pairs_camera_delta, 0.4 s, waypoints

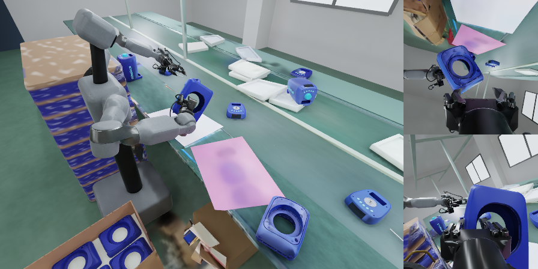R -95 -224 1195, -7 -58 81, 90 31 30, 37. L -138 -402 1407, 59 64 -49, 74 -19 64, 78. Camera 936, 0 -77 -64

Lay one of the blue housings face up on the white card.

R: position x=-62 y=-70 z=+58 rotation rx=+16.9 ry=-5.7 rz=+0.1 grip=-37 | L: position x=+1 y=+1 z=-1 rotation rx=+0.3 ry=+0.8 rz=-0.2 grip=-1
